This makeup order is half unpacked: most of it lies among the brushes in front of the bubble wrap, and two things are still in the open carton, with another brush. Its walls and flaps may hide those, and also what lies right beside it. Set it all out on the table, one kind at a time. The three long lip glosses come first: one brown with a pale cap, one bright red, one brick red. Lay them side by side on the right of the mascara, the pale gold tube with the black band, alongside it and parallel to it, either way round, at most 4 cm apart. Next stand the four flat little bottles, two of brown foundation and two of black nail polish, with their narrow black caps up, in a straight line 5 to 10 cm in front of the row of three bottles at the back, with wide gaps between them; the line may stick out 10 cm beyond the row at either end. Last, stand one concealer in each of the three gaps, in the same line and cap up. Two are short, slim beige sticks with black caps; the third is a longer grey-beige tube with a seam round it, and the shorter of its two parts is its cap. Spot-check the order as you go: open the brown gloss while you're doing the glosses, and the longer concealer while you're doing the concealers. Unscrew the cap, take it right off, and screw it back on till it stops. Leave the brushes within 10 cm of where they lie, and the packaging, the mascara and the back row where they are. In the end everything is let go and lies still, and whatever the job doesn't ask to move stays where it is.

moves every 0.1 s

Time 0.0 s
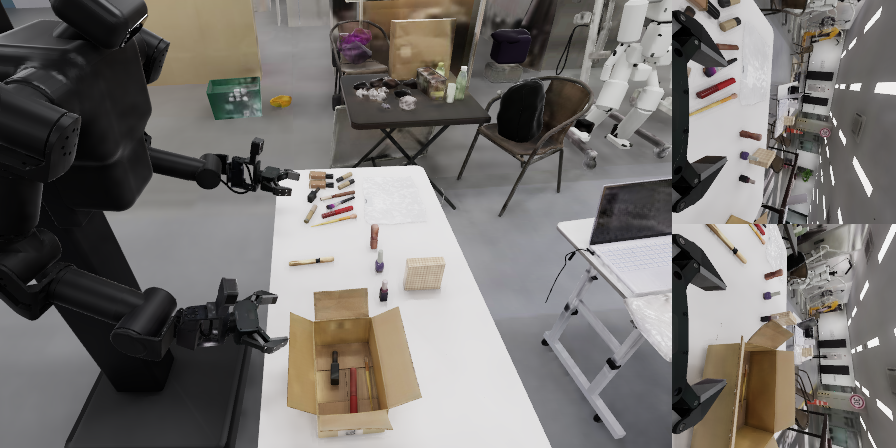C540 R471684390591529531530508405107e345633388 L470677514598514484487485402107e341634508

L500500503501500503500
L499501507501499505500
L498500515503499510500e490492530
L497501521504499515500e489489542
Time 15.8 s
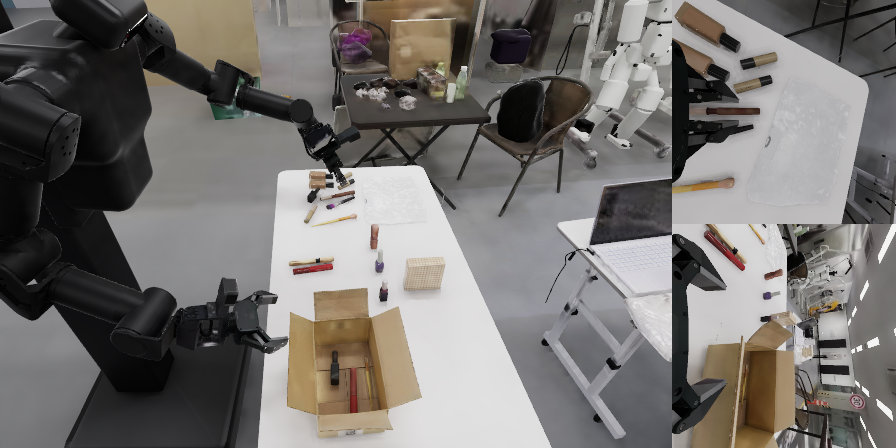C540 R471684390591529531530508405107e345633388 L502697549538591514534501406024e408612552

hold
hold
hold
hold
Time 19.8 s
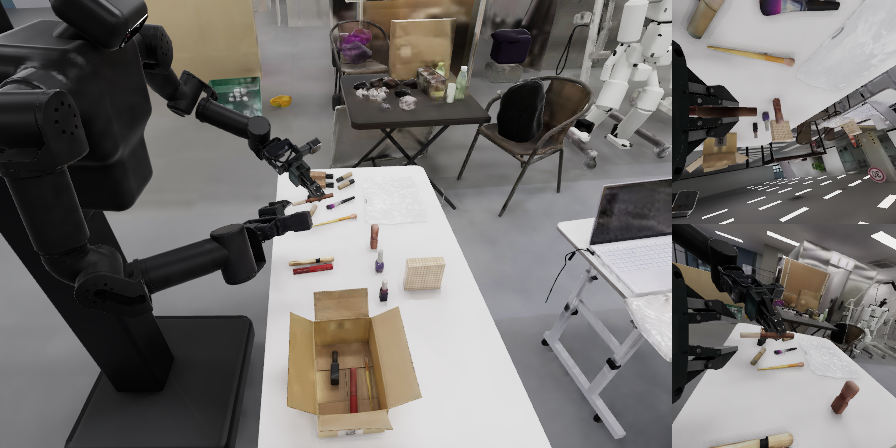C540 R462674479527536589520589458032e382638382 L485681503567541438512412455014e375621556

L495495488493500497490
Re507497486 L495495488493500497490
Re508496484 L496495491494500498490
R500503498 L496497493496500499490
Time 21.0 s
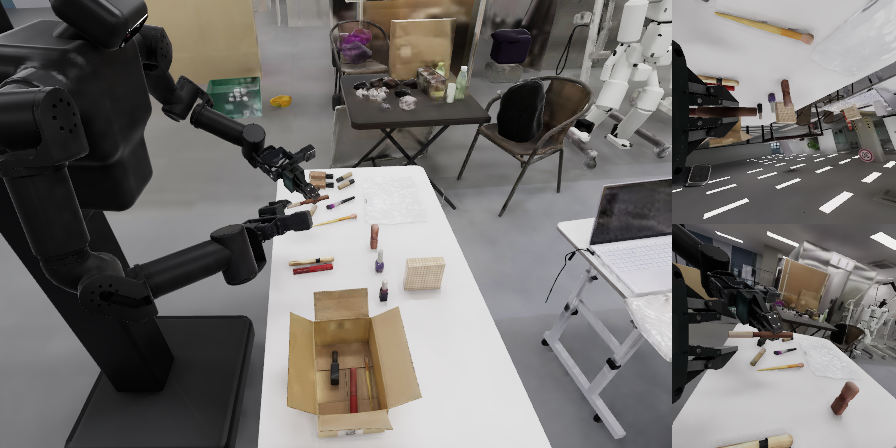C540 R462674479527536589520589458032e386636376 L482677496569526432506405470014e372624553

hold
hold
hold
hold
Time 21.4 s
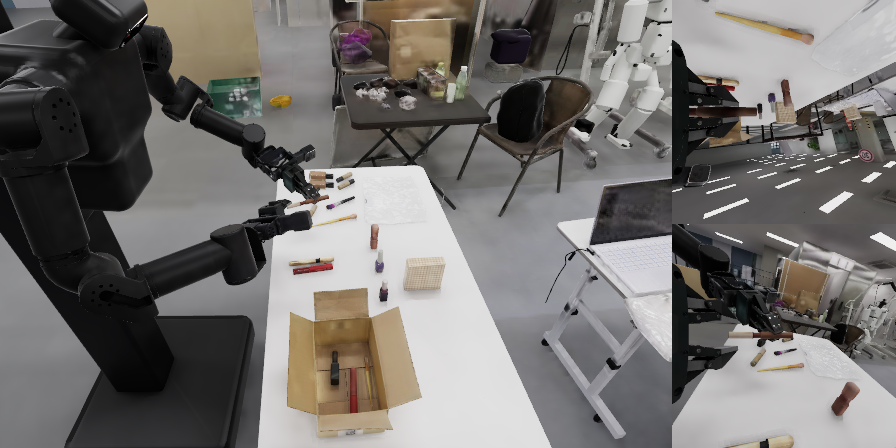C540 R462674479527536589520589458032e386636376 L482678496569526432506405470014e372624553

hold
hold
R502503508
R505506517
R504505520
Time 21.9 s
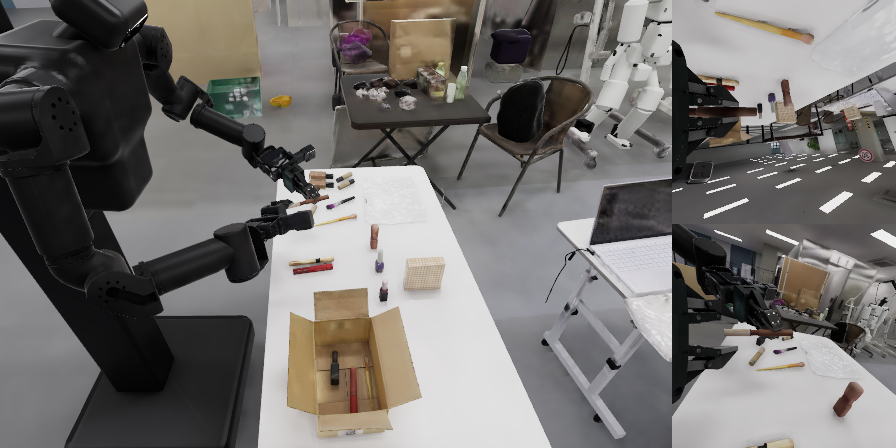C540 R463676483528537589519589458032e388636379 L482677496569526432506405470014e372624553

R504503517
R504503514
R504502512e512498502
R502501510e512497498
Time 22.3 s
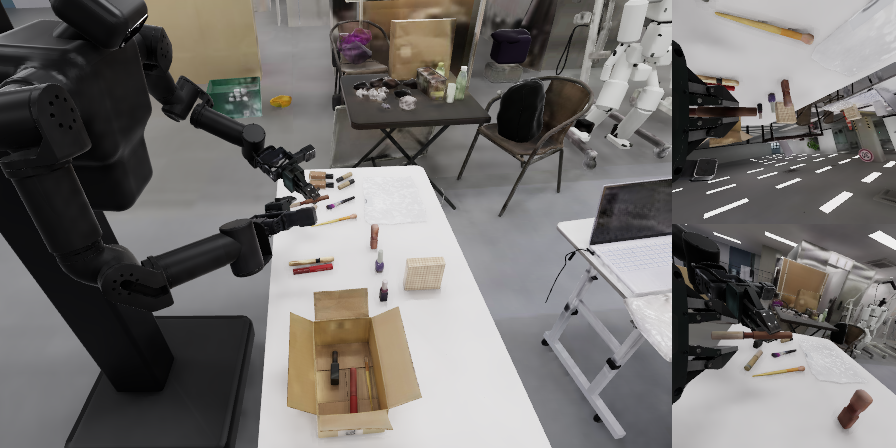C540 R464677488528536589519589459032e391636382 L482678496569526432506405470014e372624553

R501503507
R501503506
R501501505
R501499504
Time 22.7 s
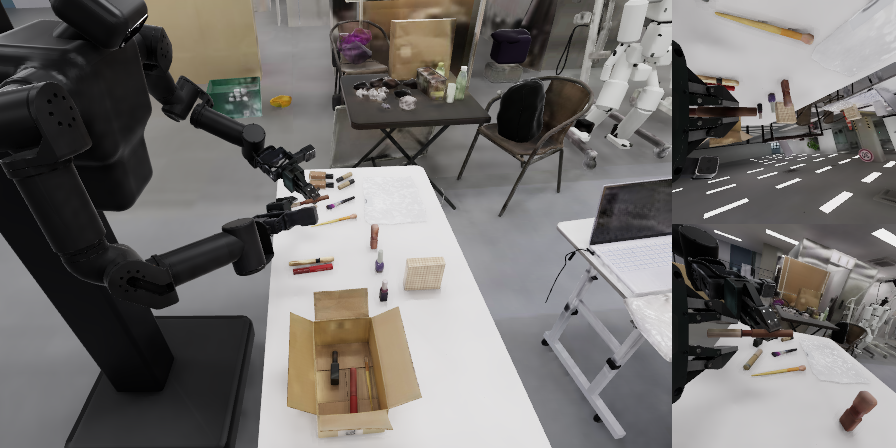C540 R465679490527536589519589458032e393636383 L482678496569526432506405470014e372624553

R500499503501500500468e505498496
R500498502500500500468e505498495
R499501500499500499481
R500500500500500499487
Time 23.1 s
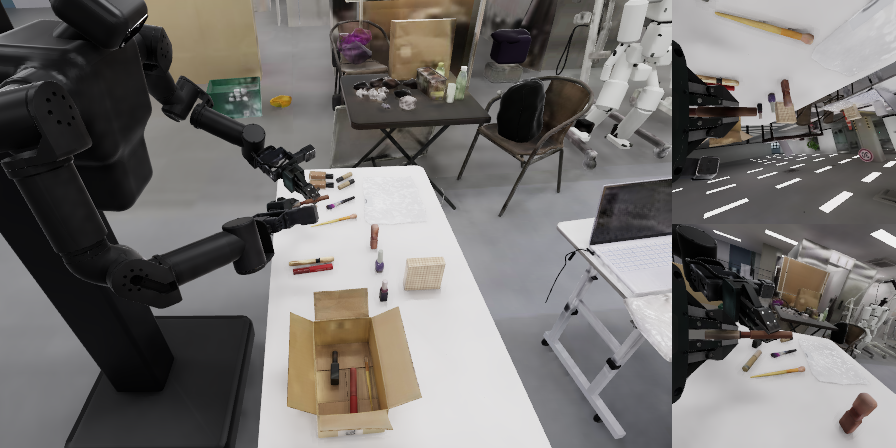C540 R465678490528536589520589458013e394635382 L482678496569526432506405470014e372624553

R499500500500500500487
R499500500500500500487
R499500500492500497490 L500500500508499503490
R500500500485501495490 L500500500515499506490
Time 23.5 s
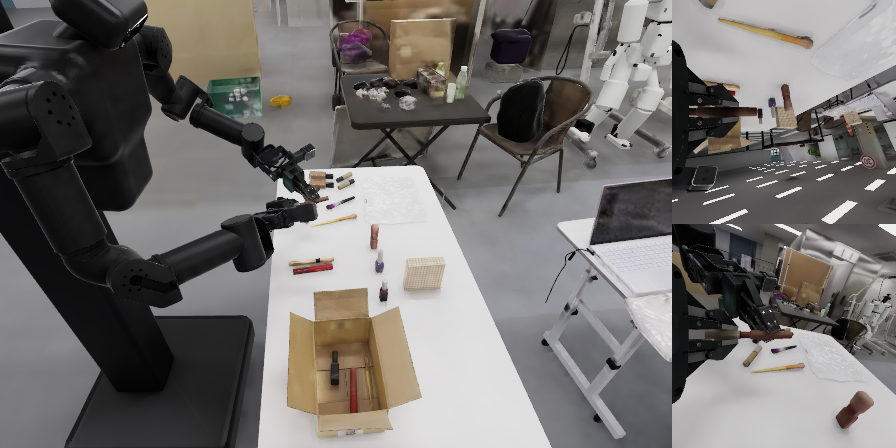C540 R465679490529543585521584450013e394635382 L481679496568534435510408462014e371623554

R500496501483501493490 L500496500517500505490
R500497502483500493490 L500496500518499505490
R500497502483500493490e512496501 L501496500518499505490
R501496502482501493490e514496502 L501496500518500505490
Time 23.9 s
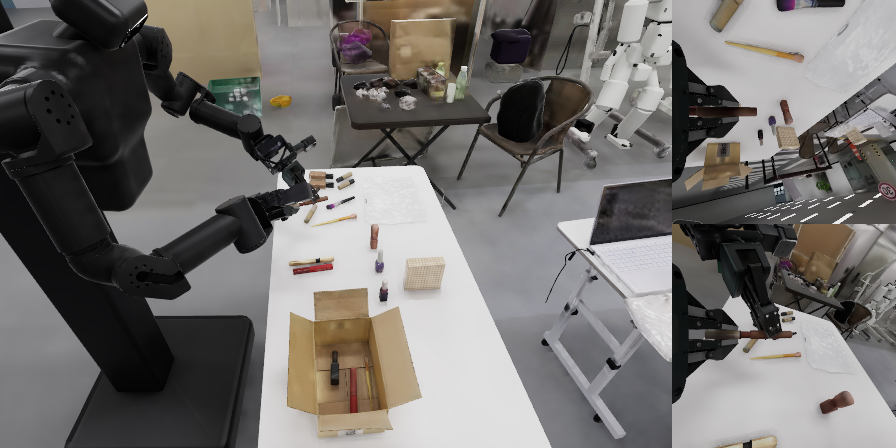C540 R464679490535561571527566430013e396635383 L481679496565556448519423439014e371622556

R501497501482500492490 L502496500518500505490
R502496502483500492490 L503496499518499505490
R502497502482501493490 L503496499518499506490
R502497502482501493490 L503496499517499506490
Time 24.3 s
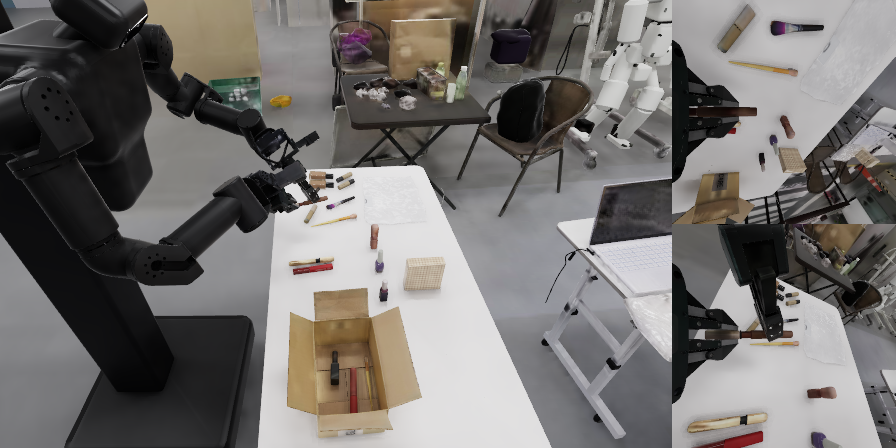C540 R464679490542574552532542415013e400634387 L481678496558574467527444421014e376622555

R503496502490500495490e512495506 L503496498510500502490
R503497501498500498490e509496499 L503496498
L500499498
hold
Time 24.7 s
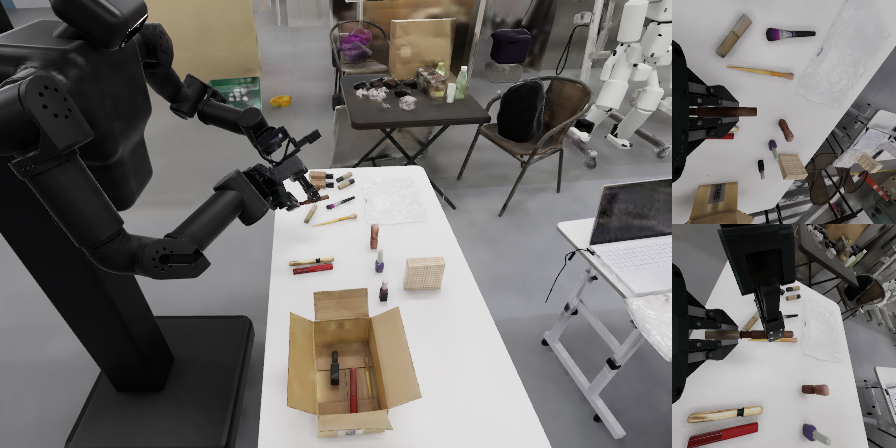C540 R465678490544576548533536413013e403633388 L482678496558576472527449418014e378622554

hold
R498499499
R495499498
R494500498
R493501499
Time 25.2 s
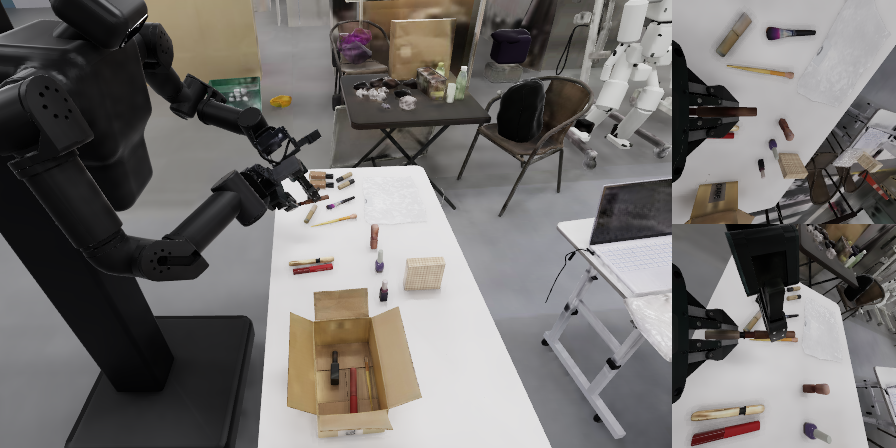C540 R463678489545575548533536413013e402633387 L481677496558576471527449418014e378622554

R492500499e504498492
R492500498e505497491
R493500498
R493500498
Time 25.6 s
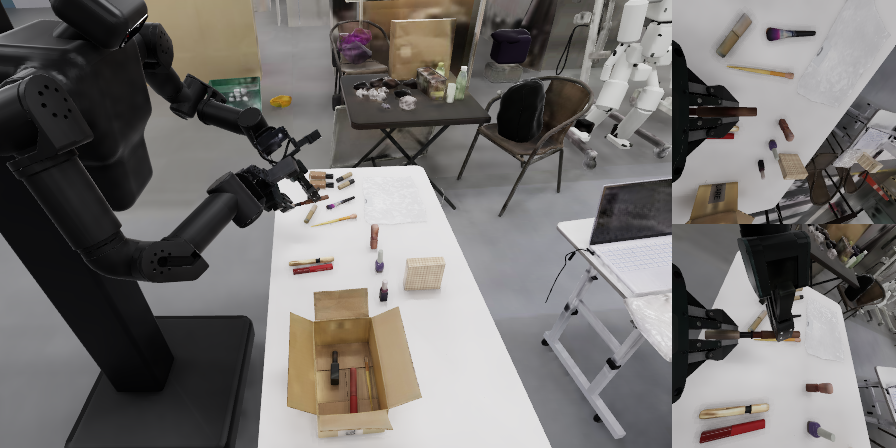C540 R461679489544576548533536413013e403632385 L481678496558576472527449418014e378622554

R494500499
R494500499
R493500498e502498494
R493500498e503498493
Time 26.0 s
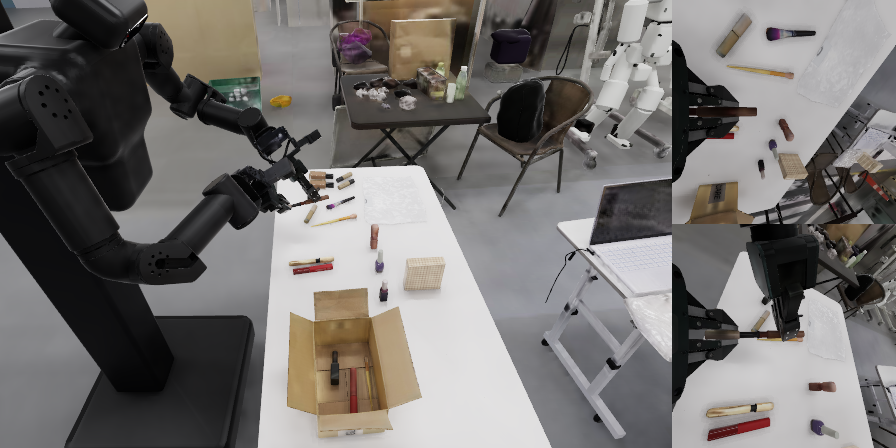C540 R458679488545576548532536413013e402632383 L481678496558576472527449418014e378622554

R493500498
R493500498
R493500499
R493500499
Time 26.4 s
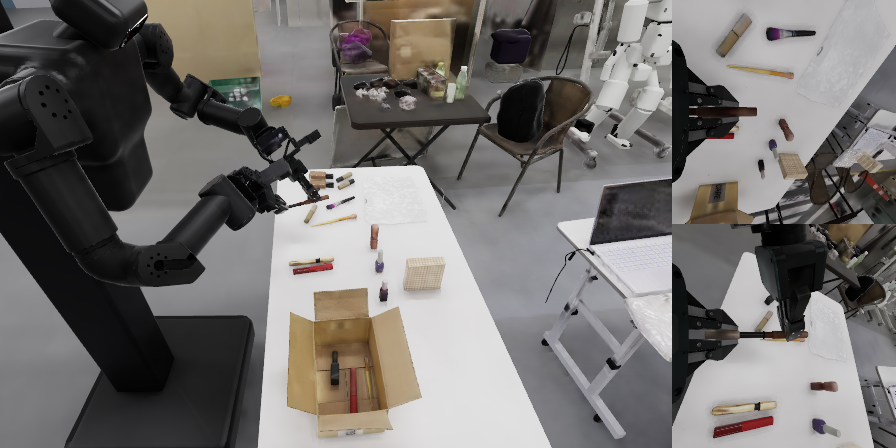C540 R456679487545576548533536413013e401632381 L481678496558576472527449418014e378622554

R492500498
R493500498
R493502498
R492501498e501498494
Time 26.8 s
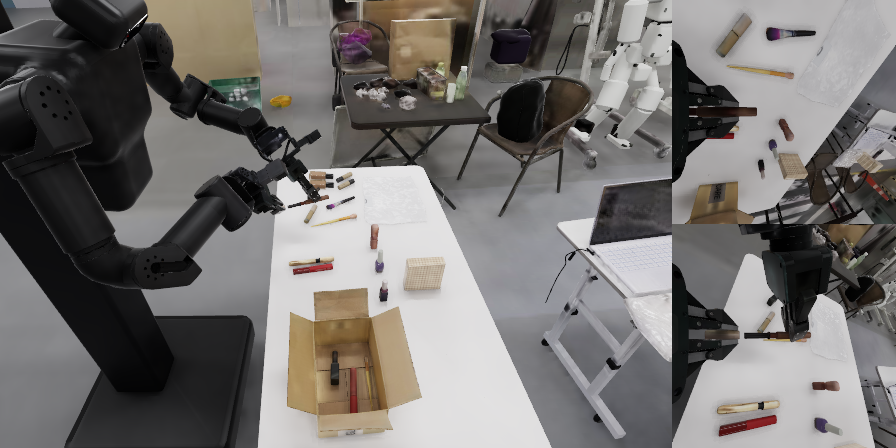C540 R453679486545575548533536413013e400633380 L481678496558576472527449418014e378622554

R492501498e502498494
R494501497
R494500497
R494500498
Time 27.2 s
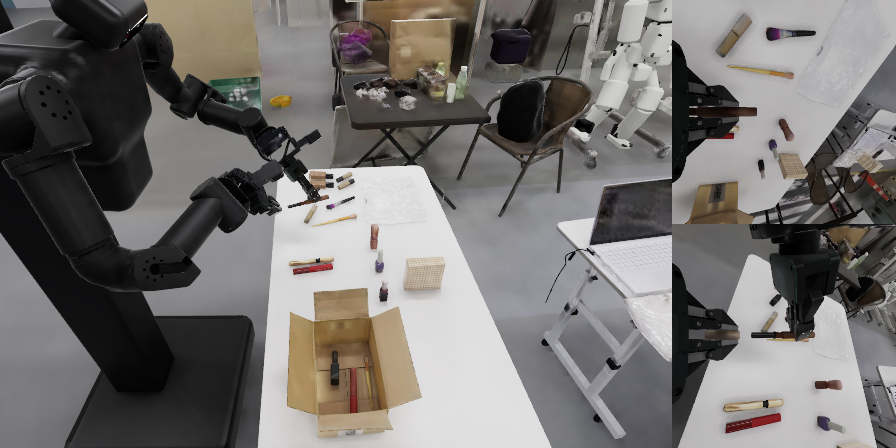C540 R451679485545575548533536413013e400632378 L481678496558576472527449418014e378622554

R492501498
R492501498
R493502498
R496501499
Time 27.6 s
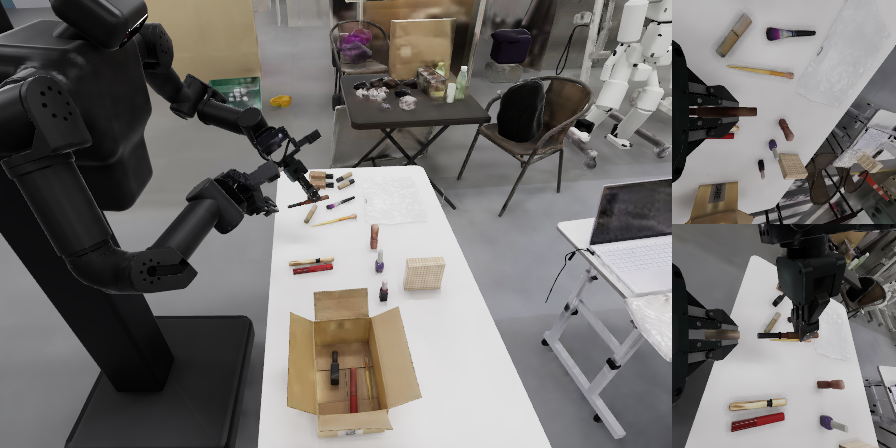C540 R449679485545575548533536413013e399633377 L481678496558576472527449418014e378622554

R497501499
hold
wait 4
R503500501
R506500502
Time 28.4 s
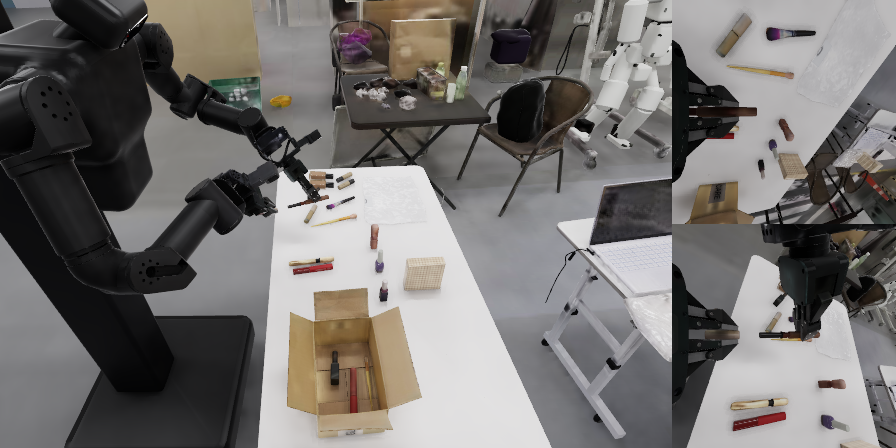C540 R449679484545576548533536413013e399633377 L481678496558576472527449418014e378622554

R506499502
R507498503
R508498504
R507498504
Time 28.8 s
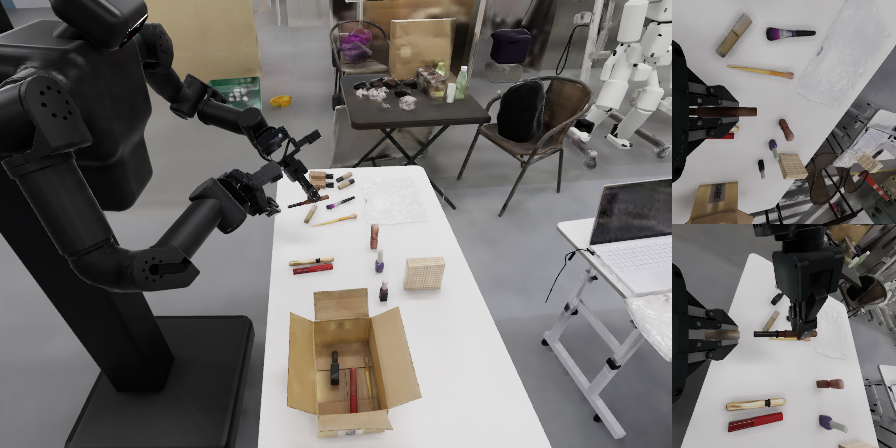C540 R451679485545576548533536413013e400632378 L481678496558576472527449418014e378622554

R507498504
R507498503
R507498503
R507498503
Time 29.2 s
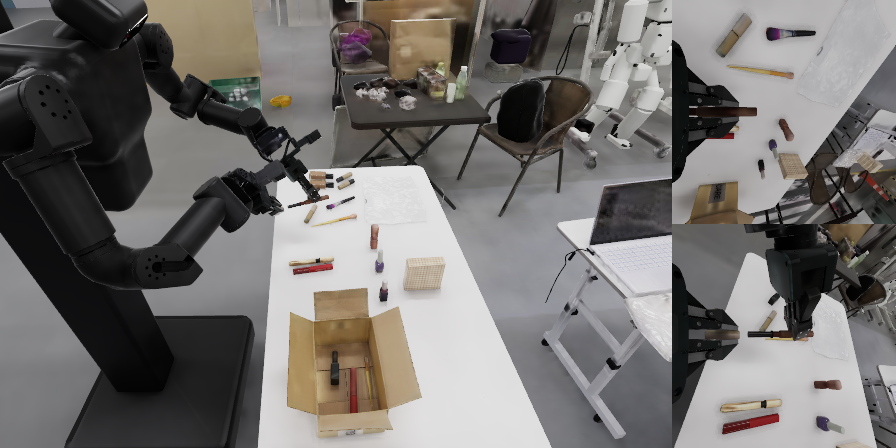C540 R453679486545576548533536413013e402632379 L481678496558576472527449418014e378622554

R508498504
R507498503e510496502
R507498503e510496501
R508499503
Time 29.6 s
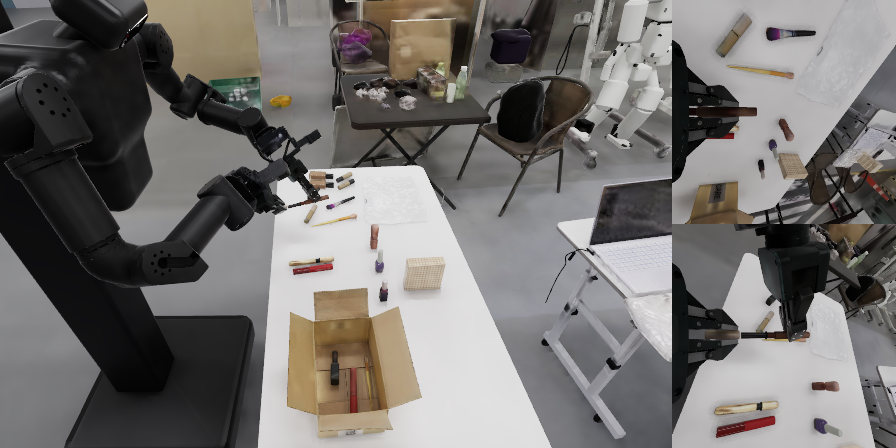C540 R456679487545576548533536413013e404631380 L481678496558576472527449418014e378622554

R507499503
R507499503
R507499503
R506499503
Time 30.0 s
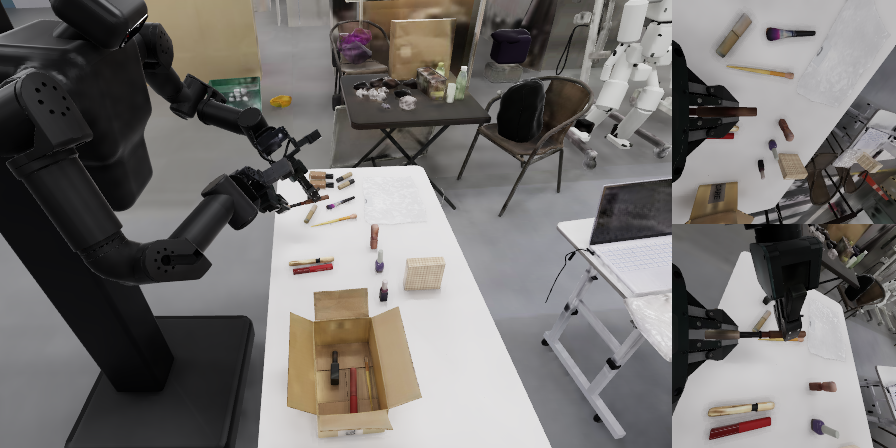C540 R458679488545575548533536413013e406630381 L482678496558576472527449418014e378622554

R507499503
R508499503
R506499503
R506499503e510495501
